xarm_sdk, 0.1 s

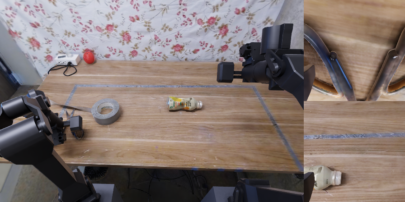R 347 -252 292, 76 0 -65, -1 -100 -2, 86. L 267 425 33, 24 6 -97, -23 97 0, 81. Camera -127 32 656, 69 2 -73, 2 -100 -1
right.set_servo_cartesian([346.6, -252.0, 292.5, -178.6, -49.7, -1.5])
right.set_gripper_position(850)
left.set_servo_cartesian([266.5, 425.0, 33.1, 179.9, 14.5, -167.0])
left.set_gripper_position(804)

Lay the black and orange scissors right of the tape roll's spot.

right.set_servo_cartesian([346.7, -252.0, 292.7, -178.6, -49.8, -1.5])
left.set_servo_cartesian([269.0, 425.5, 21.8, 180.0, 14.6, -166.9])
left.set_gripper_position(803)
